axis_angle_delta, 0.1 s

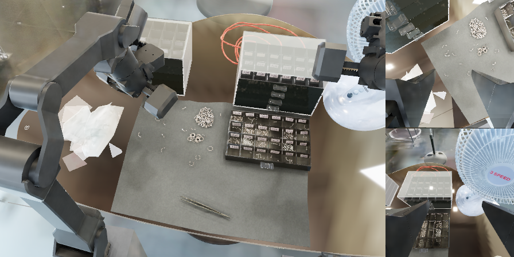R 356 -232 276, 77 0 -64, -1 -100 0, 85. L 325 181 126, 23 -15 -96, -49 -87 2, 59. Camera -119 -1 702, 55 9 -83, 16 -99 0

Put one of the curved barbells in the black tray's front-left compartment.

left position: -0.7 -1.7 -4.8; rotation: 0.44 0.62 -0.65 14.8; gripper: 5.4
